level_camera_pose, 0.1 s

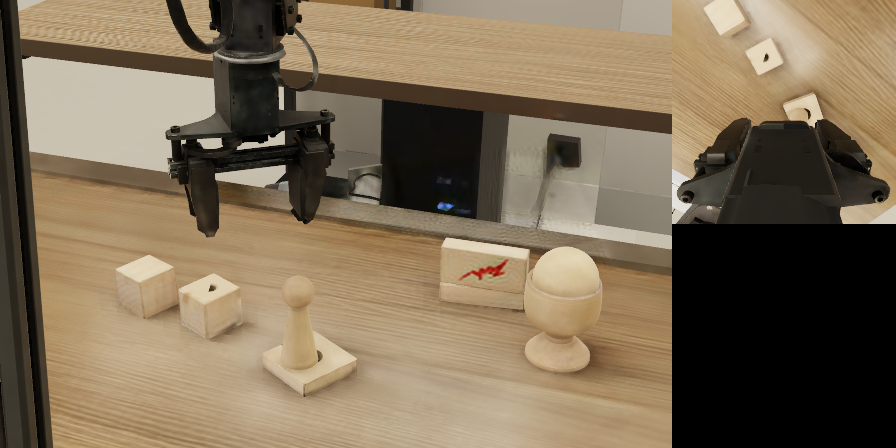R -49 270 569, -1 100 0, 95 1 32, 50. Camera 382, 0 45 90, 100 0 0
R488568392499600500595501532050

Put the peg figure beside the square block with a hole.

R491568390500600500596500526051
